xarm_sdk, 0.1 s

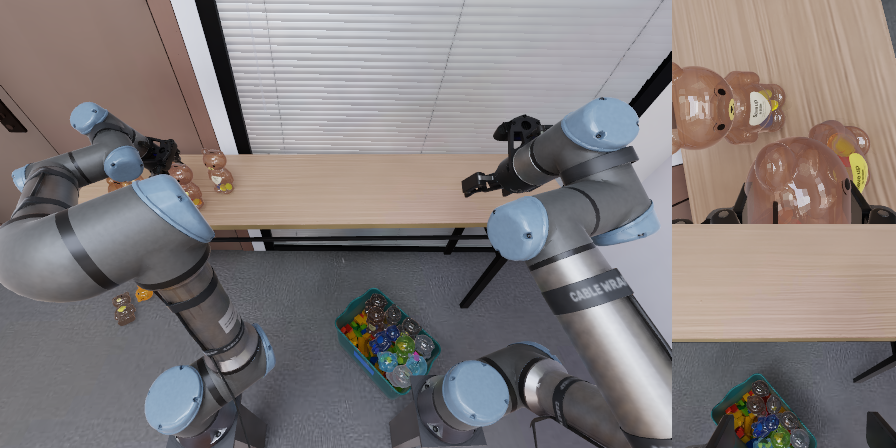R 371 -371 1072, 48 1 -88, 1 -100 0, 88. L 634 478 906, 40 -21 -89, -88 19 -44, 64. Camera -127 -4 1559, 64 -3 -77, -2 -100 2
right.set_servo_cartesian([371.5, -370.6, 1072.2, -179.8, -28.5, 0.7])
right.set_gripper_position(850)
left.set_servo_cartesian([634.4, 478.4, 906.1, -153.8, -6.0, -105.2])
left.set_gripper_position(617)

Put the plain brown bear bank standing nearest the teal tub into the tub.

left.set_servo_cartesian([578.1, 410.9, 920.4, -153.7, -5.8, -105.2])
left.set_gripper_position(226)
